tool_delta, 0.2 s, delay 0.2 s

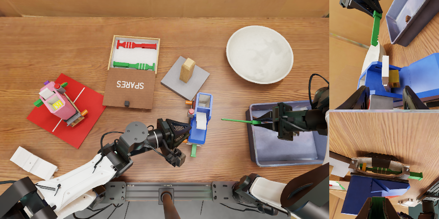R 302 645 160, -58 80 14, -11 10 -99, 11. L 76 643 133, 92 24 30, -7 88 -47, 30. Camera 816, 1 95 30, 100 -1 0

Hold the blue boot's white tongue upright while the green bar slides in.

R506504513496501513489 L500500500500500500501
